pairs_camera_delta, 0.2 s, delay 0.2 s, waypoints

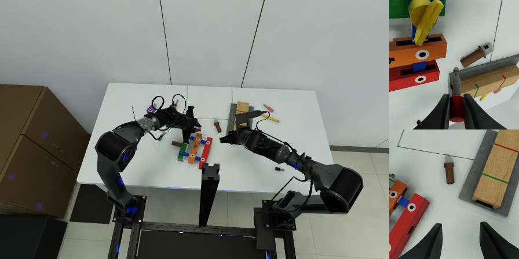R 170 20 935, -11 -8 99, 98 -18 9, 37. L 15 -6 1021, 57 20 80, 14 -98 15, 13. Camera 1016, -1 -49 -87

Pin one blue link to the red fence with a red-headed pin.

R: position x=+0 y=-1 z=+0 rotation rx=+0.0 ry=+0.7 rz=+0.6 grip=+1 | L: position x=+34 y=+20 z=-12 rotation rx=-13.6 ry=-0.6 rz=-1.7 grip=-13
